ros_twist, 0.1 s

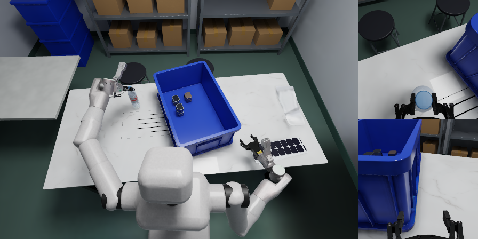R 362 -432 144, 89 36 -26, 38 -93 1, 70. L 707 313 233, 60 -17 -78, -27 -96 0, 29. Camera -105 -40 1193, 51 2 -86, -1 -100 -2

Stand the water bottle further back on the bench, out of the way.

right_twist: {linear: {x: 0.000, y: 0.000, z: 0.000}, angular: {x: 0.00, y: 0.00, z: 0.00}}
right_gripper: {position: 0.070}
left_twist: {linear: {x: 0.000, y: -0.005, z: -0.037}, angular: {x: 0.00, y: 0.00, z: 0.00}}
left_gripper: {position: 0.000}
